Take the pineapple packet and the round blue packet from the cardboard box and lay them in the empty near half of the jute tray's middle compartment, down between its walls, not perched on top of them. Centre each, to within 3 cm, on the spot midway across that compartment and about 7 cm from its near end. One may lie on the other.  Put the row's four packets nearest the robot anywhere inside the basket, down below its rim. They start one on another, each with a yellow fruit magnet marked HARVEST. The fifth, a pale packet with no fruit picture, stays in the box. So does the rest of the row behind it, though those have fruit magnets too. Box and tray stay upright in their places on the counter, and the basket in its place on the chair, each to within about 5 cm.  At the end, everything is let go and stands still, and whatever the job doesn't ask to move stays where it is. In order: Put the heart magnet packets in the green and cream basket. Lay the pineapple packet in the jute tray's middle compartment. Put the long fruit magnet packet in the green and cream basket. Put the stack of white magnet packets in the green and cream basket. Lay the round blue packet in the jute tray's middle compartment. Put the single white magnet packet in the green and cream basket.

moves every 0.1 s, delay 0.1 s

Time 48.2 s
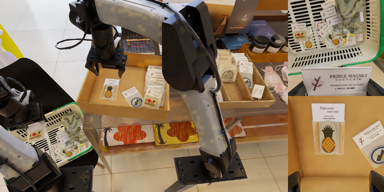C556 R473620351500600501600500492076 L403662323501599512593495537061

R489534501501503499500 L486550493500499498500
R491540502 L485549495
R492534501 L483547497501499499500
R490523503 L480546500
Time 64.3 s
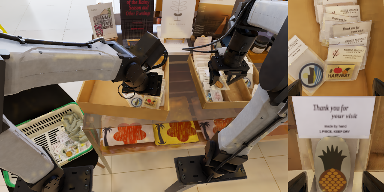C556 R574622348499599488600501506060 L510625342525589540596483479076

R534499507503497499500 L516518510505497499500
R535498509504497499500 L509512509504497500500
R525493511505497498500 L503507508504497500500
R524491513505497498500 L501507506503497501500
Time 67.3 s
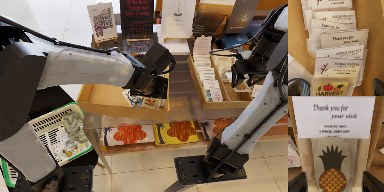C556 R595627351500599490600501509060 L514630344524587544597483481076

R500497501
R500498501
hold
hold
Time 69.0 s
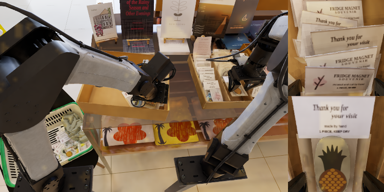C556 R595633351502600493600499509060 L516639346523587544597484481076

R500520496497500502500 L500504501
R500520496497500502500 L500504501
R499517496 L500504501
R499510498 L500502501
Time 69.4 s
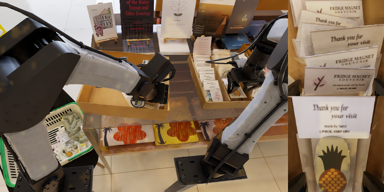C556 R595638350500600490600501508060 L516639346524586544597483481076

R500503501500499500514 L500501501500500500495
R500500501501499500506 L500500501500500500495
L500500500500500500492
L499500500500500500493
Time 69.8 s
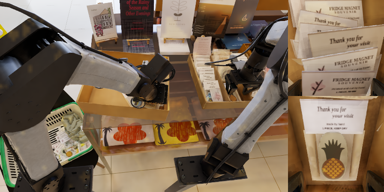C556 R596639350501600491600500508066 L516640346524586545597483481070

hold
hold
hold
hold
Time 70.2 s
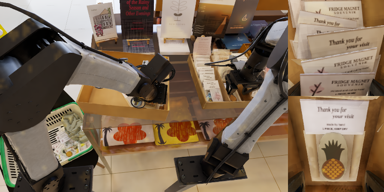C556 R596639350500600491600500509066 L516640346525586545597482481067

L499501500499499501495
L499501500499499501495
L499500500500500501495
L499500500500500501506
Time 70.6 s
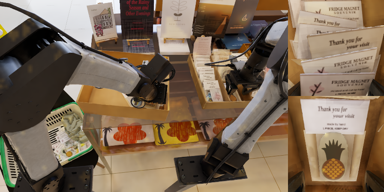C556 R596639350500600491600500509066 L516640346525586545597482481066

hold
R500486500 L497492496499499501500
R500473500 L494484492
R500455500 L490473490495499504500
R501439502 L488460491491498505500
R500429502 L489446495488497506500
R498428497 L489437498485495506500
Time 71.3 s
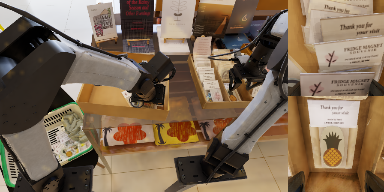C556 R597627352501600492600500509066 L514635344518591538598488483066

R496449493 L485447495485495507500
R494469490497500502500 L481463491486496507500
R493484489497500502500 L480481485486498507500
R496488493 L483488485487498506500
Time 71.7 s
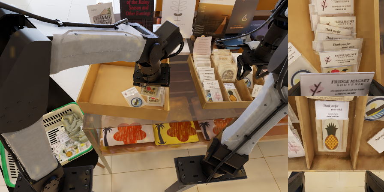C556 R596617351500600490600501509066 L513621345513595530599491488066

R498488497 L488488490490498505500
R499488499 L492487494492498503500
R499488500 L493487496492498503500
R500490501 L492487496492498503500
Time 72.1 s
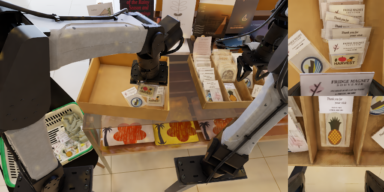C556 R596615350500599489600501509066 L511618344508597523599494490066

R500494501 L494490497494498502500
L494493496495499501500
L496495496496499500500
L497494498497499499500
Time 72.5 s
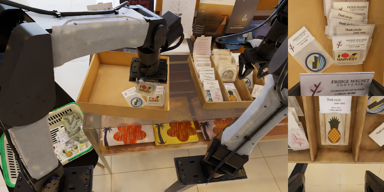C556 R596613350500600491600500509066 L510617343506598520599496491066

L498494499
L499494499
L499494499
L500496499
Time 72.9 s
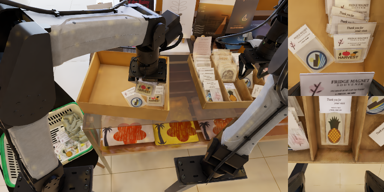C556 R596613350500600491600500509066 L509616343506598519600495491066

L500498499
hold
hold
hold
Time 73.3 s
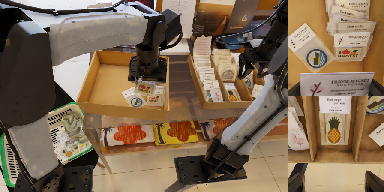C556 R596613350500600491600500509066 L509616343506598518600495492066

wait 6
R488502501500499500511 L487499498500499500500
R476502501500497500511 L473499496500497500500
R464502500500496500506 L460499493500496500500
R454502499500496500500 L454498489500496499500
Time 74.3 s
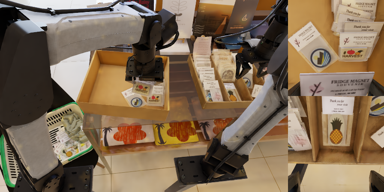C556 R591614351500599490599501513076 L503617342504599516600496496066

R453501498501497500500 L456495489501497498500
R455501498502498500500 L458497489501498499500
R456502497502499500500 L459499490501499499500
R455502497502499500500 L459501490501500499500
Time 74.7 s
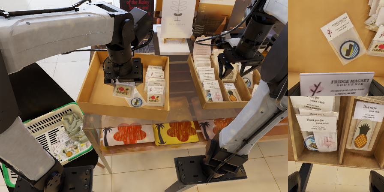C556 R578614351501599489598501521076 L489616340503599515600496504066

R455502498502499500500 L458501489501500499500
R455503498502499500500 L459501489501500499500
R456503497502499500500 L460501489501500499500
R457503497502500500500 L460502489500500499500
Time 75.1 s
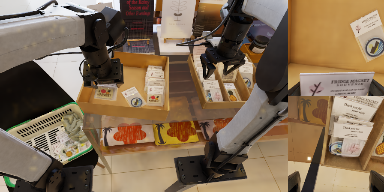C556 R564614351502599490596501527076 L475615337503599515599496510066

R457503497502500500500 L459503487500501500500
R457503497502500500500 L458503486499501500500
R456503496502500500500 L459505485499502500500
R457504496502500501500 L459506484499502500500
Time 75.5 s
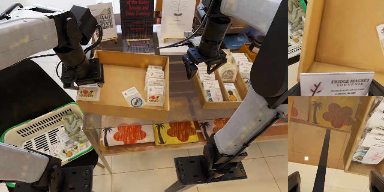C556 R548614351503600492594500534076 L459615336503599517598494517066

R457504497501500501500 L460510482498502500500
R458504498501500501500 L461511481498502500500
R457504500501499500500 L463515482497502500500
R456505503501499500500 L464518483498503500500
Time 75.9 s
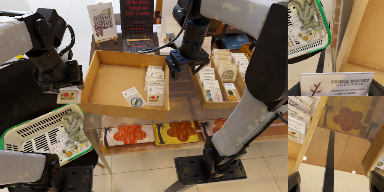C556 R534614349503600492592500540076 L444617333502599515597495524066

R455505504501499500500 L467523485498503500500
R455505504501499500500 L468525487500503499500
R456505503501499501500 L471527491502503499500
R456505503501499501500 L472530494503503500500
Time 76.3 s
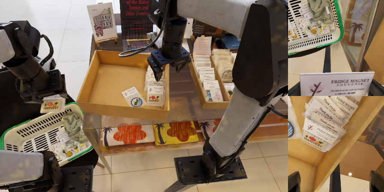C556 R520615350503600494589500546076 L432623327502599511595495529066

R456505502501499500500 L475534496503504500500
R455505502501499500500 L477538497502504500500
R456507500500499500500 L478543498501504500500
R458509499499499499500 L480544499502504500500
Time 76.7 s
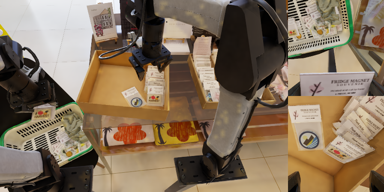C556 R507615350502600496586500551076 L424632325502599511595495532066

R465516498499500499500 L480544499503503500500
R471522497498500499500 L480543500503503500500
R481529496 L480543500503502500500
R485531501 L481543500503503500500
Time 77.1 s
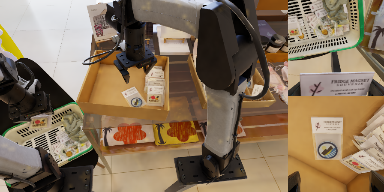C556 R496620349504600494584500554076 L416646323503600509594494535066

R490534502 L481543499504502501500
R495539499 L481543498504502501500
R497533497 L481543498504502501500
R497524497 L481543498503502501500
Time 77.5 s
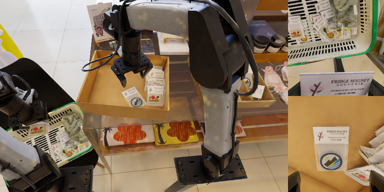C556 R495627350503600495584500554076 L408658322503600510592494538066

R496515498 L481542498503502501500
R497512496 L482542497503502501500
R499512494 L481540498504502501500
R499512494 L479539500504502502500
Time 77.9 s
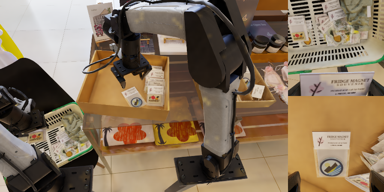C556 R494628351502600496585501553076 L403670319503600509591494541066

R500510495 L477538503504502502500
R500507497 L475537505505502503500
R501504499 L476538504504502502500
L477538502504502502500
